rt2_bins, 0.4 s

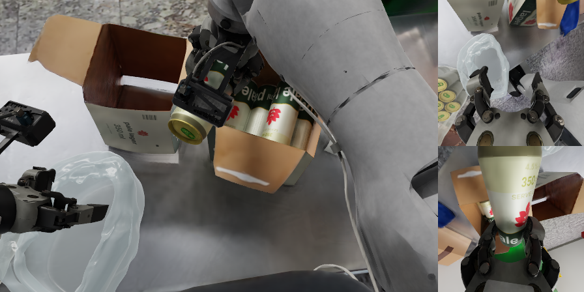R 499 -31 343, -5 17 -98, 56 82 11, 58. L 342 183 332, 24 -49 -84, -48 -81 33, 87. Camera 180 7 912, 35 -4 -94, -12 -99 0

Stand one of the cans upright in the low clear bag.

0 119 143 129 142 136 117 188 128 123 128 128 128 128 74
